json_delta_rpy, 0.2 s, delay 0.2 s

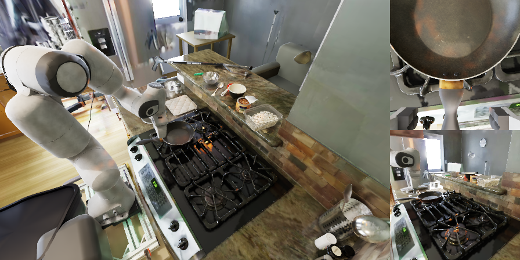R 306 196 157, -13 1 -99, -14 -99 1, 69. Camera 109 -512 872, 38 60 -71, 85 -53 0

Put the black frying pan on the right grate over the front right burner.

{"arm": {"grip": 0.90}}
